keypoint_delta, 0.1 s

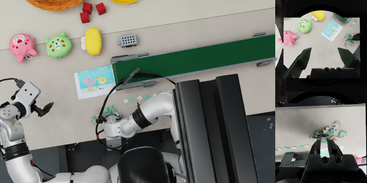R -96 1217 98, -14 94 32, -99 -11 -13, 17. L -306 1085 157, 41 77 49, 77 -1 -64, 76. Camera 1240, 0 99 16, 100 0 0

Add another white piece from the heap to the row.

R499497500496500499505501500 L500500500497500503503500497
